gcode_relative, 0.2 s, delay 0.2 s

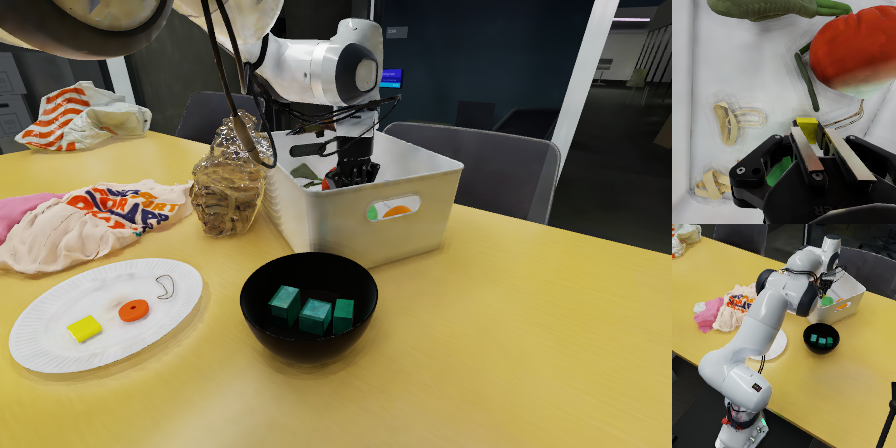R 769 -47 28, 0 1 -100, 93 -37 -1, 26. Camera 170 -333 332, 78 42 -47, 48 -88 1

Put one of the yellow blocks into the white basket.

G91 G1 X0.0 Y-0.2 Z0.3 A0.0 B0.0 C0.0 S41.5
